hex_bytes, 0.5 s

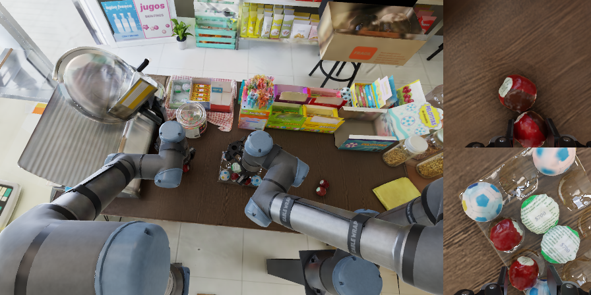R 115 892 296, 0 100 0, 64 0 76, 44. L -143 918 345, 0 100 0, 64 0 77, 36. Camera 939, 1 90 43, 100 -2 0

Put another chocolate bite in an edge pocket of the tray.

78F84B6D080C80187F84B7B585B5D28097FA7E5CB1
